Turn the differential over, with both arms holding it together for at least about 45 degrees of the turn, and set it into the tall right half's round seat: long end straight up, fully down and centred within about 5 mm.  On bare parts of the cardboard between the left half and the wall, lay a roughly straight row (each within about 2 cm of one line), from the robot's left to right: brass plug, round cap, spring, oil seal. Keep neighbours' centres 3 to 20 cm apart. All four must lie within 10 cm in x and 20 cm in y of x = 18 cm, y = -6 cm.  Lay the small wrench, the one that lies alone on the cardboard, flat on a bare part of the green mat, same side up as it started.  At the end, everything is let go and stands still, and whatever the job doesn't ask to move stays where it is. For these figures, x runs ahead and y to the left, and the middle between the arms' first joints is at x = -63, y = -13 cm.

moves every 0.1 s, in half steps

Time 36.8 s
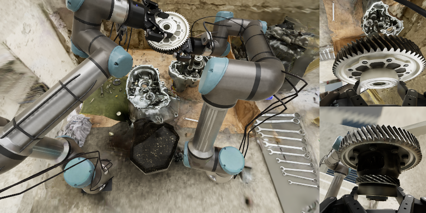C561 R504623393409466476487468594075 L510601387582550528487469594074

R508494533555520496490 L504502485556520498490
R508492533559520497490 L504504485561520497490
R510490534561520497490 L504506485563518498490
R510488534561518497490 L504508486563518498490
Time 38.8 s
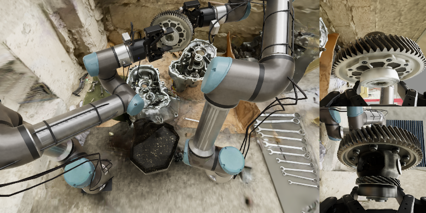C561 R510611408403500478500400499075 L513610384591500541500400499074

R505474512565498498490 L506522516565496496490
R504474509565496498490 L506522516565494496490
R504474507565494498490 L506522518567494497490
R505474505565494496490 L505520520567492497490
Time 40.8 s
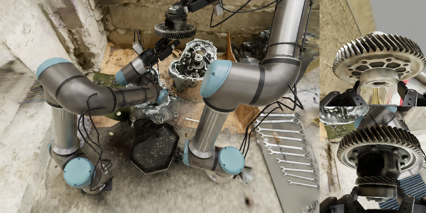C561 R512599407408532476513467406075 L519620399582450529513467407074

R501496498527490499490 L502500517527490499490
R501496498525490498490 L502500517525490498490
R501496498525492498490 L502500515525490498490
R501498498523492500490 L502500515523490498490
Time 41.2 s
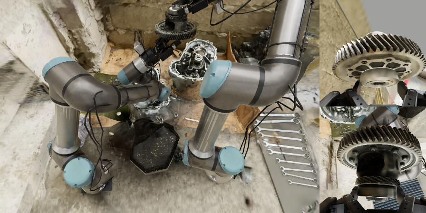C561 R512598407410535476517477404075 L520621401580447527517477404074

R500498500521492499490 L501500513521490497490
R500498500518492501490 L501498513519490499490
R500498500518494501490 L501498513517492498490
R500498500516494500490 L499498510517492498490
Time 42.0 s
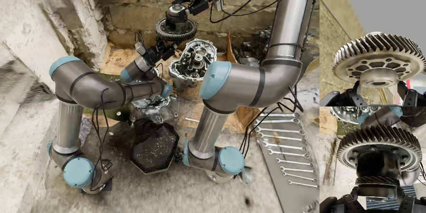C561 R513598406411539476522490403075 L520621404578443524523490403074

R499500502511496499490 L500498508511494499490
R499498502510496501490 L500498508511494499490
R499498502512496501490 L500498508511494499490
R499498502512496501490 L500498508513494499490
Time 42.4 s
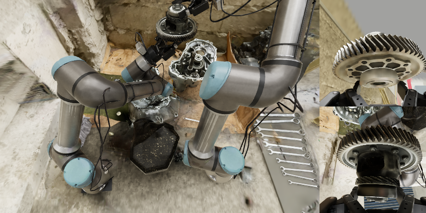C561 R513598405412540475524494403075 L520621405578441524525494403074

R499500502510496501490 L500500506511496499490
R499500502510496501490 L500500506511496499490
R498500501511496499490 L500500506511496499490
R498500501509496498490 L498500506509496498490
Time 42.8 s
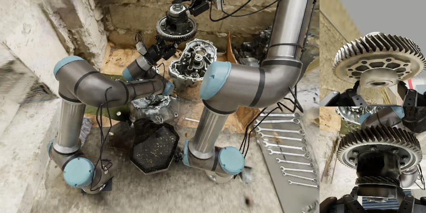C561 R513598405412541475526498404075 L521620405577440523526498404074

R497500503506498500490 L499498504506496500490
R499500504
R499500504
R499500504
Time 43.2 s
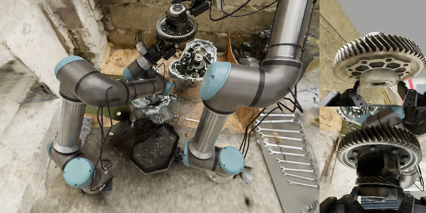C561 R513598405413542475527500404075 L521620406577440522528499404074

R499500504
R499500504
R499498504
R499498504
R499498504 L499500502
R499498504 L499502502
R499500504 L501504504
R499500504 L501506504
L503508505
L503510505
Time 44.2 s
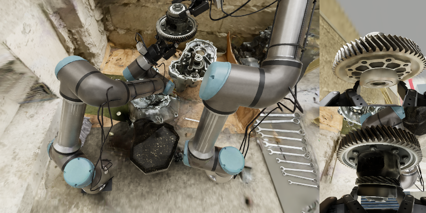C561 R513598405413543476527501404075 L521620406576439522528500404074

L503512505
L502512507
L503512505498500501490
L503512505
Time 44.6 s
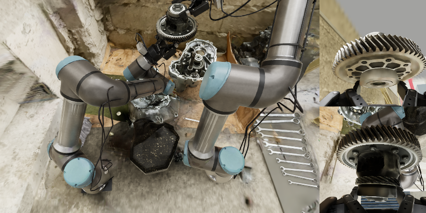C561 R513598405413543475527501404075 L521621406576439522528500404074

L503512505497500503514
L503510505497500503514
L503510505497500503514
L503510505497500503514
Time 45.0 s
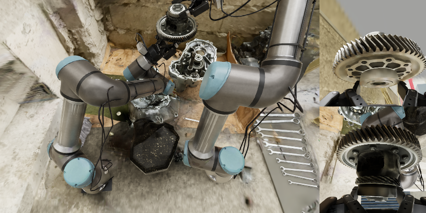C561 R513598406413542476527501404075 L521621407576440522528500404081

L501508502499500502513
L500506500
R499494498
R497490497
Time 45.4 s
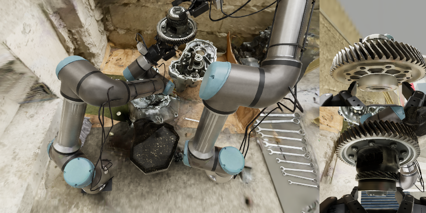C561 R513599406413543475528501404074 L521622407577440523528499404088

R497490497
R497490497
R498492499
R498494499
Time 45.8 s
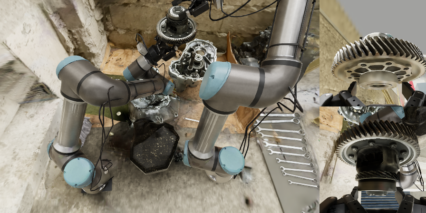C561 R513598406413542475527501404074 L521622407577440522528500404088

R498494499
R498496499
R498496499
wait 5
L502496501
L501494502499500498500
L501492502
L501490502
L502492501
L502494501
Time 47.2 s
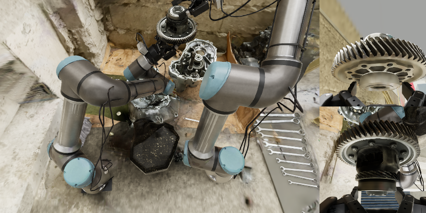C561 R513598406413542475527501404074 L521621407576440523528499404088

hold
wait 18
L500502500498500499491
L500502500498500499491
L500502500498500499491
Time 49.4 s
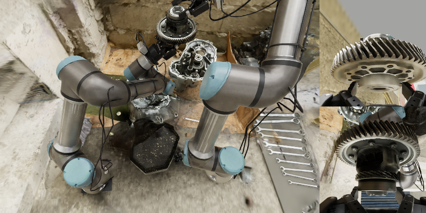C561 R513598406413542475527501404074 L521621407576439523528499404084

hold
hold
hold
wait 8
L500498500502500501493
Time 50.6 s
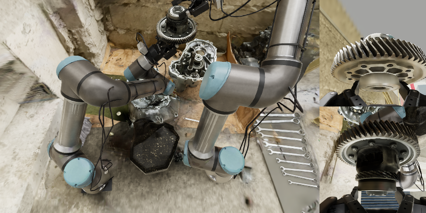C561 R513598406413542475527501404074 L521621407576439523528498404078

L500500500502500501493
L500500500502500501460
L500500500500500500460
L500500500500500500460
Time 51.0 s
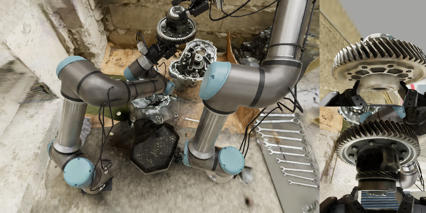C561 R513598406413542475527501404074 L521621407576439523528498404075

L500500500500500500460
L500500500500500500460
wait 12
R500498500
R500500500
R502500501
R502502501
R502504501
R504504501
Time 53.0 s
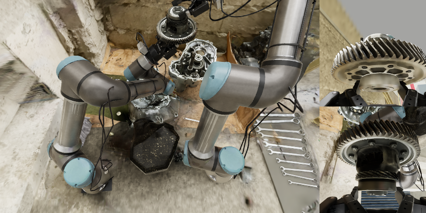C561 R513598406413542476527501404074 L521621407576440523528499404075

R504504501
R504504501
R504504501
R504504501
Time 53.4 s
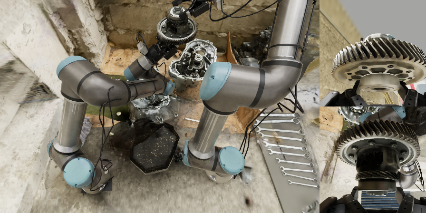C561 R513598406413542476527501404074 L521621407576440523528498404075

R502504501
R502504501
L498496499
L496494499
